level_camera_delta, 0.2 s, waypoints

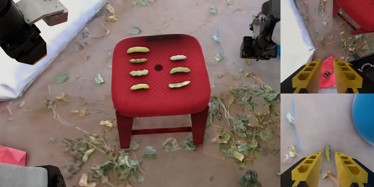R 349 658 574, 6 90 43, 99 0 -15, 30. L -243 349 341, -3 97 24, 66 20 -73, 27. Camera 687, -5 84 54, 100 6 0

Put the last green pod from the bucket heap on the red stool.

R498514499501499500498 L501500500501500500501
